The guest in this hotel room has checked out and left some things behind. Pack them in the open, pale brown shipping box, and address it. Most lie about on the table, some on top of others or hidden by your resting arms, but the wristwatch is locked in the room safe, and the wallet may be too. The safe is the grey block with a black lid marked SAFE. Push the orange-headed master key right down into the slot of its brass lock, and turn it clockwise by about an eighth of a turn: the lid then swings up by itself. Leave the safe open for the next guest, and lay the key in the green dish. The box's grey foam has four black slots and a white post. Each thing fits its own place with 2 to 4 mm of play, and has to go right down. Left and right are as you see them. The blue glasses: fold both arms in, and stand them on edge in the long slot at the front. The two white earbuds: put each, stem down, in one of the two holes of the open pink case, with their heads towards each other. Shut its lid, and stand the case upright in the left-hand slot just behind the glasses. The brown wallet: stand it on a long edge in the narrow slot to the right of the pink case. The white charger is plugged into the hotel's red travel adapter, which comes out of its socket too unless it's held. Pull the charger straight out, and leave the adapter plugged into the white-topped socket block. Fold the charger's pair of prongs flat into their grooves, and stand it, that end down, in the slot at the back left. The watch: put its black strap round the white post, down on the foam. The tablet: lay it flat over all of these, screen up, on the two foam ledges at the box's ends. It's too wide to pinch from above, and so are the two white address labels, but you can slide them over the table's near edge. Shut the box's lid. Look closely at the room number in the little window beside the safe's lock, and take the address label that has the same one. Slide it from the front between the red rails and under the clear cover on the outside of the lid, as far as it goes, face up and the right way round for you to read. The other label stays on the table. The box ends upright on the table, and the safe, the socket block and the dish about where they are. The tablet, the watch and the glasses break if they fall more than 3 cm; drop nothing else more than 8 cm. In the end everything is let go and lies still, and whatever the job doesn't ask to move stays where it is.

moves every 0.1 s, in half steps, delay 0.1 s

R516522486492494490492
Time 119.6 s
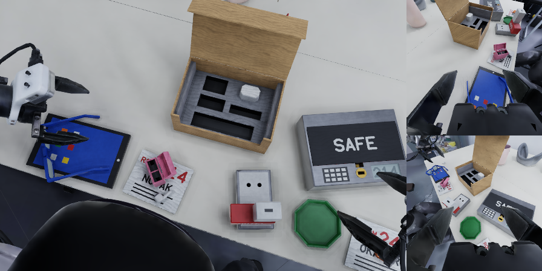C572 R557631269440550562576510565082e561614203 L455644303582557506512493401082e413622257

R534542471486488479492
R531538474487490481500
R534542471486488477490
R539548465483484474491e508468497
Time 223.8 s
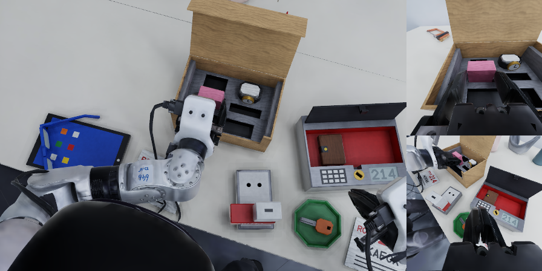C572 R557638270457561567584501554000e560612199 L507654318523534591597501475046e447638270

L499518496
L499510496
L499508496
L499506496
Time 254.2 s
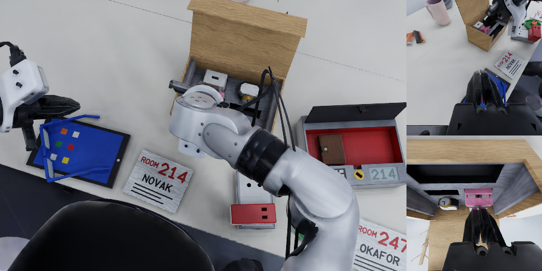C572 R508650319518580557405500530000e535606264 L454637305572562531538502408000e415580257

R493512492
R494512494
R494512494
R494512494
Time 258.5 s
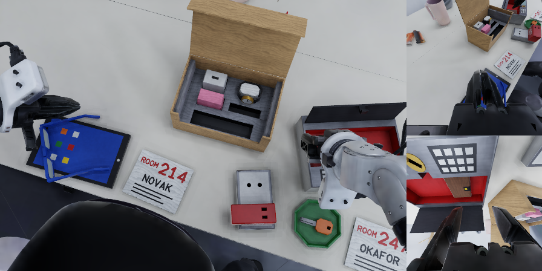C572 R553650297501587549400500501050e564595234 L454637305572562531538502408000e415580257

R535510498
R530510500
R524510502503502497500
R520508504
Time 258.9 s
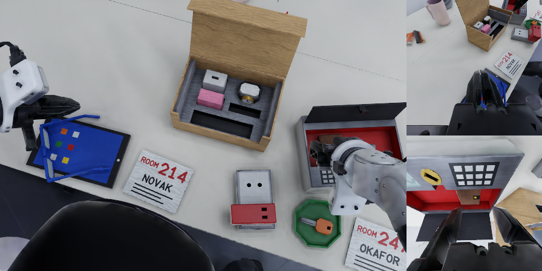C572 R557654296500587549400500499051e564596233 L454637305572562531538502408000e415580257

R520506504
R518508502
R518508502503500497500
R514502504
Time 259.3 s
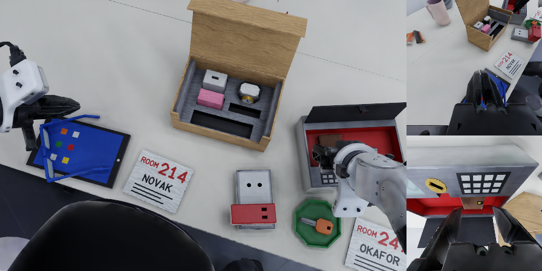C572 R559656295500587549400501499051e564597233 L454637305572562531538502408000e415580257

R513496506
R510494505
R510494505
R510492505
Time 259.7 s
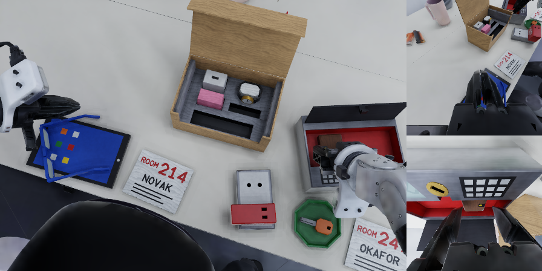C572 R560657295500587549400501498051e564598233 L454637305572562531538502408000e415580257

R510492505
R510494503
R508494504
R505496502
R504496501
R503496501
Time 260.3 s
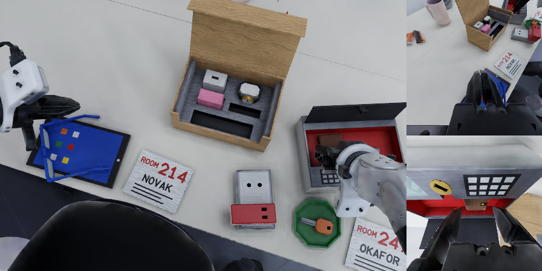C572 R560657296501587550400501499051e564598233 L454637305572562531538502408000e415580257

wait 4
R500506500
R498512501500498500500
R499518503
R496524499501496502500
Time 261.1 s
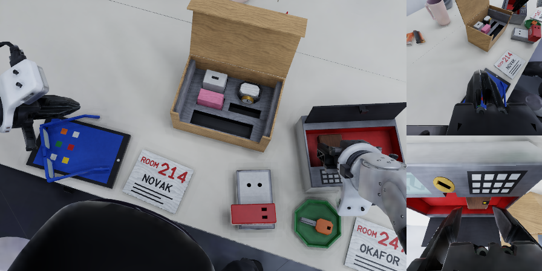C572 R561657296501586551400502499051e564598233 L454637305572562531538502408000e415580257

R497524497
R497518497
R496514499
R495512498
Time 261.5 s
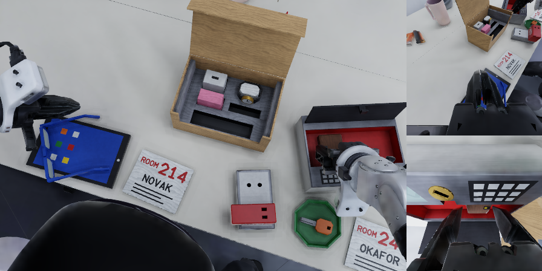C572 R561659296501586552400502498051e564599233 L454637305572562531538502408000e415580257

R494510496
R496510495498498501460
R496508495498498501460
R496508495498498501460
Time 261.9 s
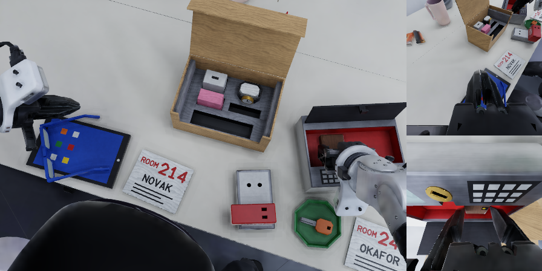C572 R561659297500585552400502497041e564599233 L454637305572562531538502408000e415580257

R496510495498500501460
R496508495498500501460
R496508495
R496508495
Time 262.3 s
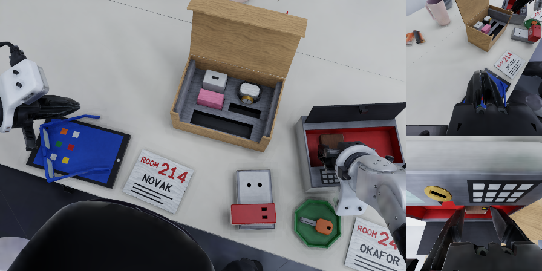C572 R561659297500585552400502497041e564599233 L454637305572562531538502408000e415580257

R496508495
R496508495
R496508495
R496508495
R496508495
R496508495
R496508495
R496508495
R496508495
R496508495
R496508495
R495490493 L516494497511510500514
R497472492 L532488495522522501506
R495456493 L545484491530532500500
R499444503 L550482491530536500500
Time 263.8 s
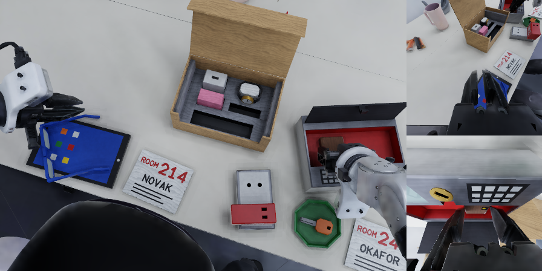C572 R561658295500586550400502497041e564598232 L456636304574560531532509406006e415581257

R482450504500496506490 L551482489530536502505
R466456506498492513490 L550482491532536501506
R448454508496488520490 L547484490530536502507
R435446508496484525490 L545484491530534500505
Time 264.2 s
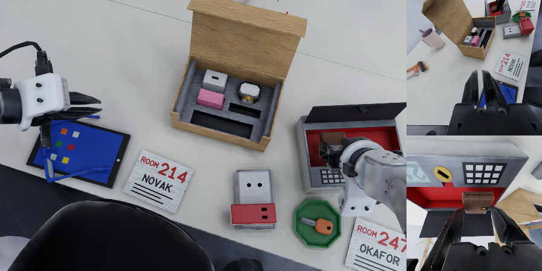C572 R558651295496587549400499494041e564594232 L464634302579556525512526404007e414583258

R443454507497486522490 L534486494522524501500
R441456508497486522490 L532486495522522501500
R435454508496484525490 L536486494522524501500
R438454509497484522490 L533488493519524500500
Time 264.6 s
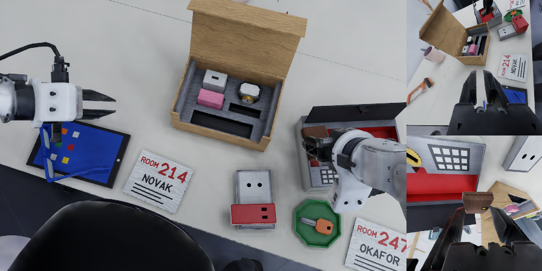C572 R547643296479587544403484484041e563592235 L470632301582554520495541409010e414585260

R435456508496484525490 L533488493522524501506
R429454508495482527490 L534486494523526500506
R433456508494484525490 L532486495522522501500
R432458507494484525490 L532486495522524501500
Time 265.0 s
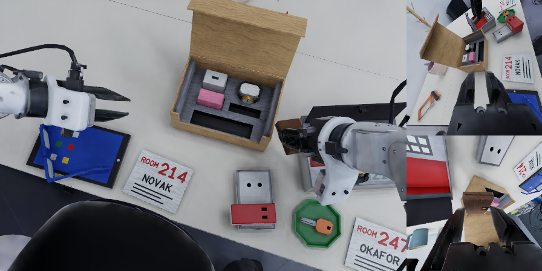C572 R536638297463585537408471475041e561590239 L476630300584552514482551416016e413588262

R426458507493482528490 L536486494524526502500
R432462507496484525490 L533486493522524501500
R431464507494484525490 L530486496522522501507
R424464507493482528490 L534484494523524500507
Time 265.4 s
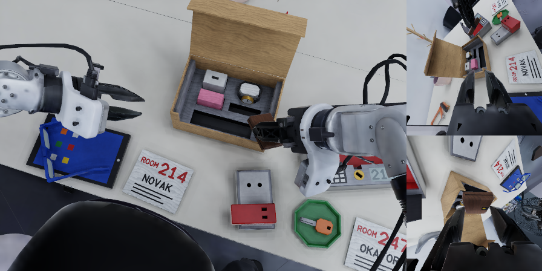C572 R525634297449581528415457468041e558590245 L480629299585552509471560426018e414592265

R431466509494484525490 L532486495521522499500
R433468508494486525490 L530486496522522501500
R431470509494484525490 L530486496522522501500
R431470507494484525490 L530484496522522501500
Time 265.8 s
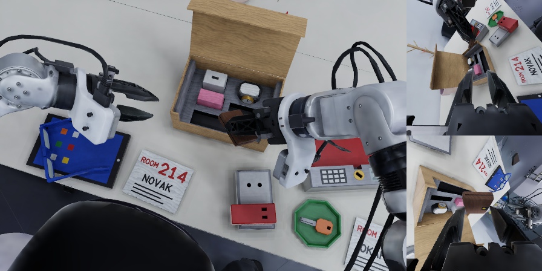C572 R512631298434574516427443463041e554590251 L486627298586552503461569439022e415595268

R465476508499492515490 L534484494524524502506
R486480507503498508490 L536482494526526502506
R496482506 L530484496521522499500
R495484504 L524492496515514499500
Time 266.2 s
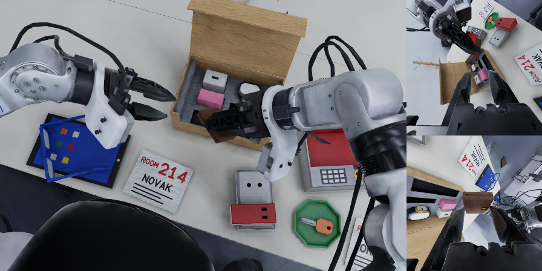C572 R508630298430570512431438462041e551591254 L490625298585553498453574452027e417599272

R493484505 L524496496510510499500
R493484505 L524496496508508499500
R495486504 L522496497508508499500
R496490501 L520498495506508500500
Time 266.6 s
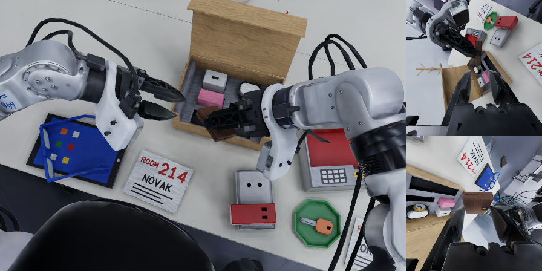C572 R507629299429570513432438461041e551591254 L494626298585553497451576459027e420601274

R498494501 L521498495506508498500
L520498497506506498500
L514496497506504498500
L508494497
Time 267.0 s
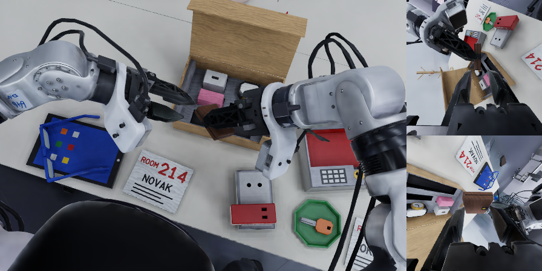C572 R507628299429569513432438461041e551590254 L496627297584554495449577462027e421602276

L508492497
L506492498
L506492498
L506492498
L504494499
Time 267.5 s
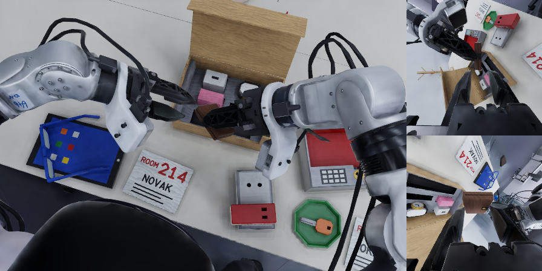C572 R507628299429569513432438461041e551590254 L497626298584553496449578463027e421602276

L504496499
hold
hold
hold
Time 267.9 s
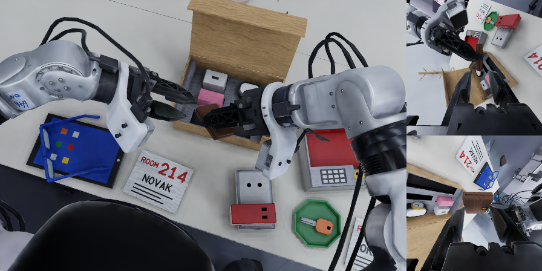C572 R507628299429569513432438461041e551590254 L497626297585553496449578463027e422603277

hold
L509506501
L517510500
L520514502497500499500
L511516502
L510514503
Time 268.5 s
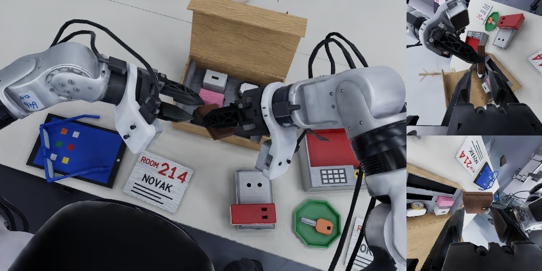C572 R507628299429569513432438461042e551590254 L500627297585552494450579464027e423604278

L510512503
L511512502
L513512500
L508512499
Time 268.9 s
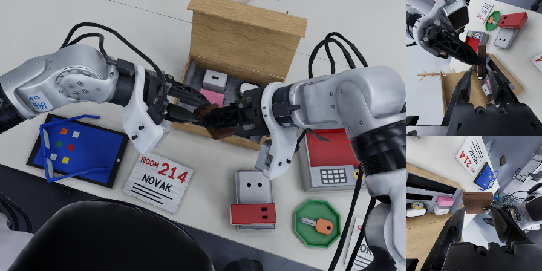C572 R507628299429569513432438461042e551590254 L502628297585552495450579463027e425605279

L504508501
L502506499
L501504497501502502473
L499504498501500502473
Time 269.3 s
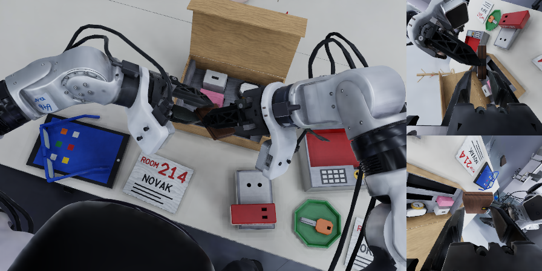C572 R507628299429569513432438461042e551590254 L503629297585552495450578463021e425606279

L500502500500500500486
L500502500500500500487
L500502500500500500487
L498502501500500500487
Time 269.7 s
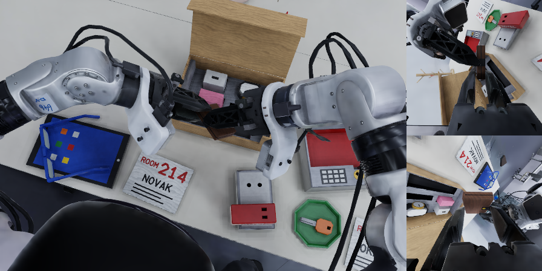C572 R507628299429569513432438461042e551590254 L503630297585552495450578463014e425606279

hold
hold
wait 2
R500502500498500501514
R500502500498500501511
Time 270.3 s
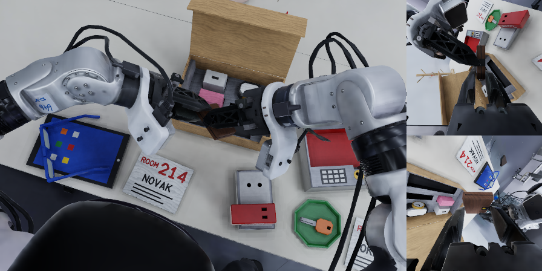C572 R507628299429569513432438461042e551590254 L503630297585552495450578463014e425606279

R500502500498500501509
R504504501
R504504501
R503502501
hold
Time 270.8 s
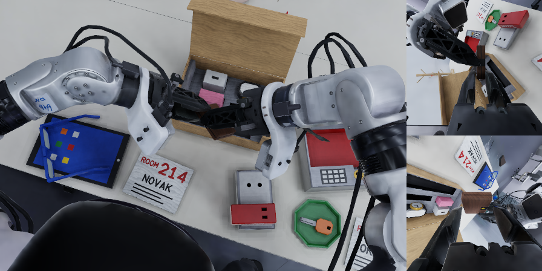C572 R507628299428569513433437461051e551590254 L503630297585552495450578463014e425606279

hold
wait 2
R516488497
R530474494
R540464493
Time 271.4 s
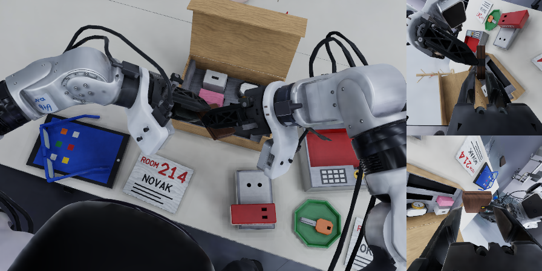C572 R509626299429569513433437460051e551589253 L503630297585552495450578463014e425606279

R544464491
R538482489491512505500
R535500486481524513500
R528508484475532519500 L509506507488490508490
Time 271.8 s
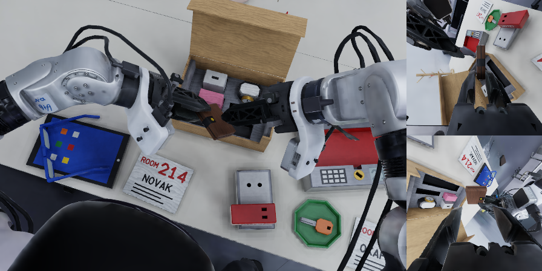C572 R515622297429569514432436465051e553586251 L503630297585552495450578463014e426606280

R522506484474534522500e522502473 L516512516478482516490
R519504483474534524500e520498472 L521516518471476521490
R522508484474534522500 L522520520470474523490
R517508483474534522500 L520522521470472523490
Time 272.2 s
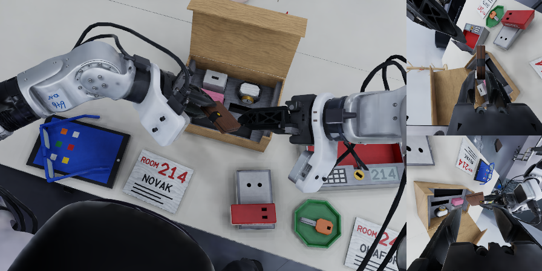C572 R521623295425563520434426489051e556587247 L505631300581559497448569449014e429606282

R519510483472534523500 L521520522470472523490
R519508483472534524500 L519520523470472523490
R520510485472534524500 L521520524470472523490
R520510485474536524500 L519520525472472524490
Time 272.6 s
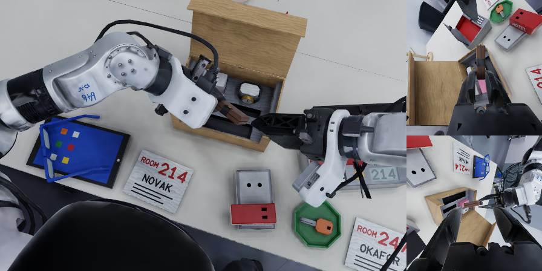C572 R525625292423558526443419513051e559587242 L509635303572569498450550430014e436606286

R522510484474536522500 L517520526472472524490
R521510482472536523500 L517520524472472524490
R522512484472534524500 L517520526472470524490
R523508486474536524500 L517518526472470524490
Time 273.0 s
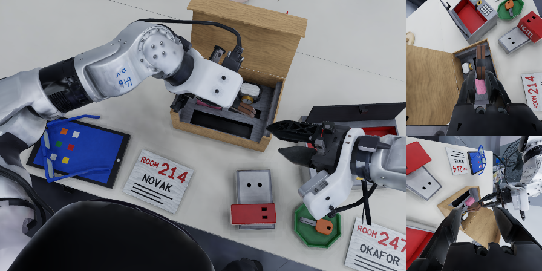C572 R530627289423554534460417539051e562587235 L514638307561579495458527413014e447604289

R523508486474536524500 L517516526472472524490
R524510485472536523500 L516520526474472522490
R523508486472536524500 L516524526476474521490
R525510487474536522500 L507538521484482514490
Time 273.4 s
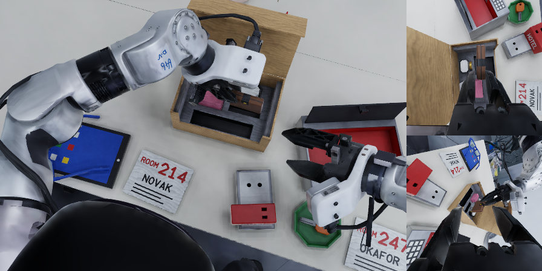C572 R534629286425551541476420556051e563586231 L517642310552585490469508405014e456603290

R524510485474536522500 L501550515494490508490
R523510486474536522500 L499534509
R524510485472536524500 L503516503505502502490
R524512485472536524500 L505500502505504502490
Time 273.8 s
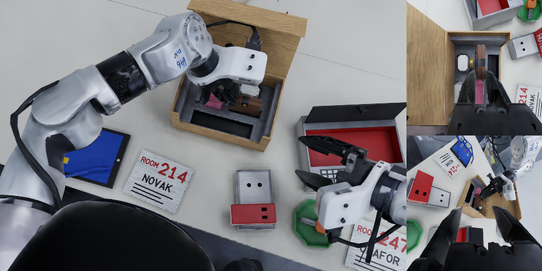C572 R539631283429550550501430571051e564586224 L518649312549586488476501403014e462605289

R524512485472536523500 L504498501505504502490
R526512484472536523500
R524514483472536523500 L504496501504504501490
R526514483472538523500 L503496501
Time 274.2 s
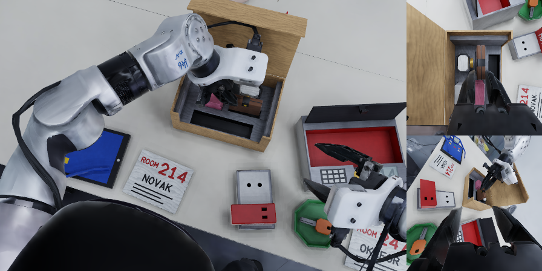C572 R544632280435550557524442578051e564585219 L518649312549587489475501403014e462605289

R524514483472536523500 L503496501
R524516483472536523500
R523516481472536523500
R525516481470536523500
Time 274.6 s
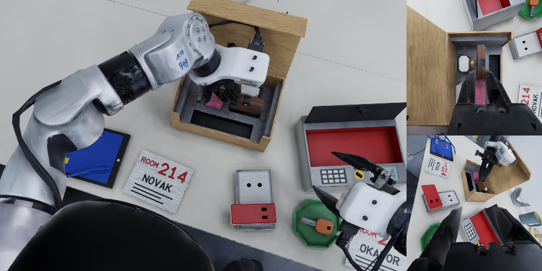C572 R548634277442552563547458578051e563585213 L518649312549587489474502403014e462605289

R523518481470534523500
R523518481470534523500
R522516479472536523500
R514512487481524517500
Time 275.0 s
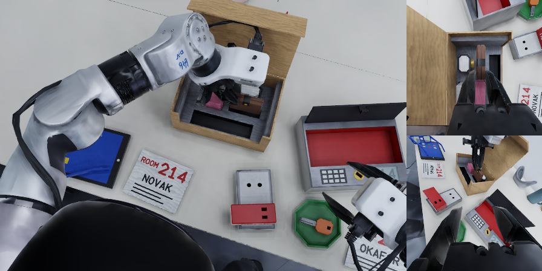C572 R553636274449556566566477571051e562585208 L518649312549587489474502403014e462605289

R511510488484520514500
R511510488484520514500
R511510488482520515500
R506508492487514511500
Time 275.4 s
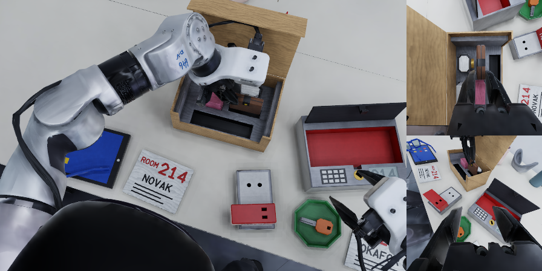C572 R555637272453558567575486565051e561586206 L518649312549587489474502403014e462605289

R506506492489512510500
R509506490487516511500
R511506488485518512500
R509506488487516511500
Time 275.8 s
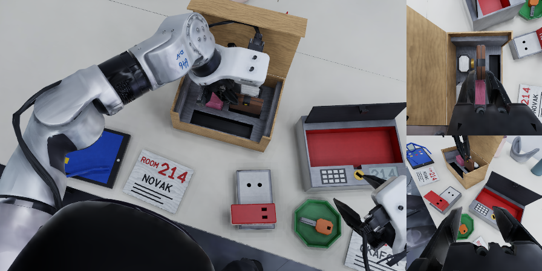C572 R557638271456560567581494558051e561586205 L518649312549587489474502403014e462605289

R504506492491510510500
R499504496496504506500
R497504497
R497502497
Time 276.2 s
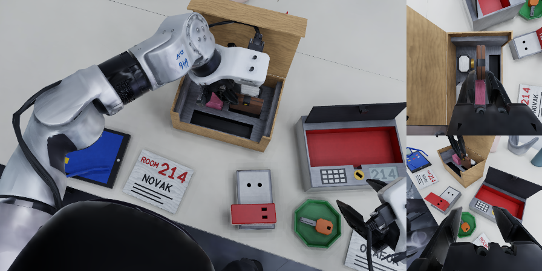C572 R558638270458561567584499554051e561586204 L518649312549587489474502403014e462605289

R497502497
R497504497
R499504496
hold
hold
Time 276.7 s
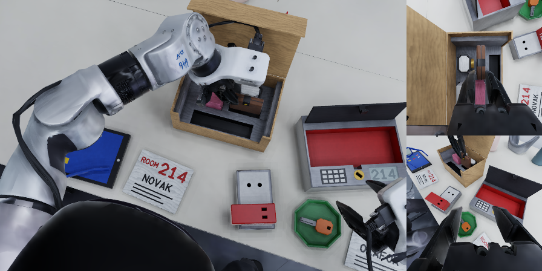C572 R558638270457561567584500554051e561586204 L518649312549587489474502403014e462605289

hold
L499504496
L498510494501502502490
L498512494
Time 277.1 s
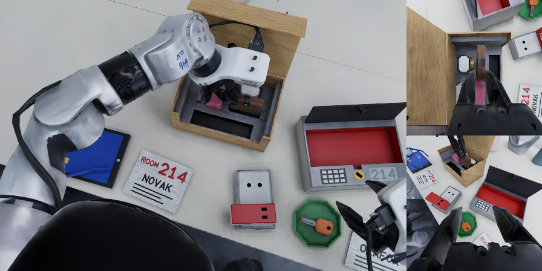C572 R558638270457561567584500554051e561586204 L518649312549587489473503404014e462605289

L494514500
L496514499
L496516499
L497518499
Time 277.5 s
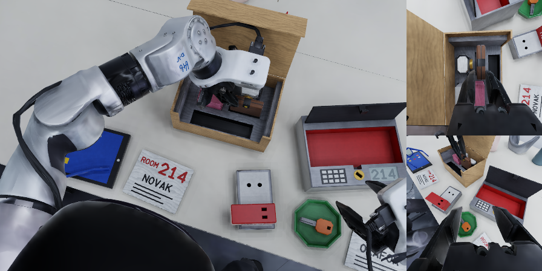C572 R558638270457561567584501554051e561586204 L518650311548587489473503404014e462606289

L497518499
L498520501
L498522501
L498522501
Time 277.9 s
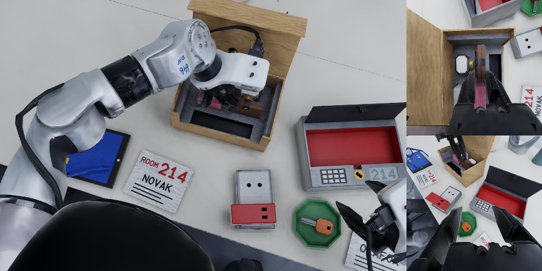C572 R558638270457561567584501554051e561586204 L518652311548587489473503404014e463607289

L498524501
L498530501
L498532501
L497530499
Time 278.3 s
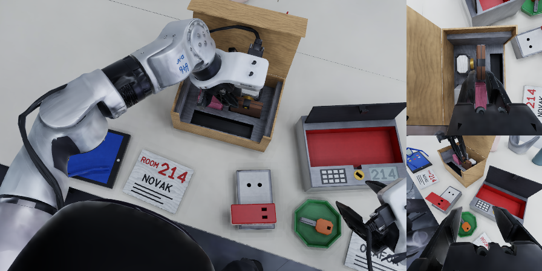C572 R558638270457561567584501554051e561586204 L519654312548587489473503404014e463607288

L497516497
L497506499
L497506499
L497506499
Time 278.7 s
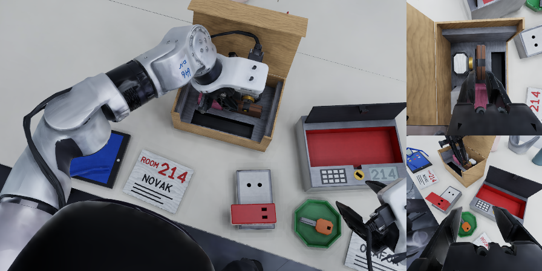C572 R558638270457561567584501554051e561586204 L519655312548587489473503404014e464608288

L497506499
L497504499
hold
hold
hold
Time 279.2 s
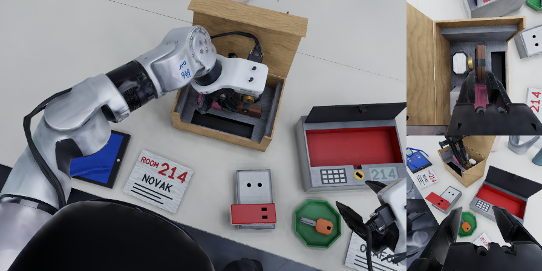C572 R558638270457561567584501554051e561586204 L519656312548587489473503404014e464609288

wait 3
L498502501500498500514
L498502501500498500507
hold
L503494503
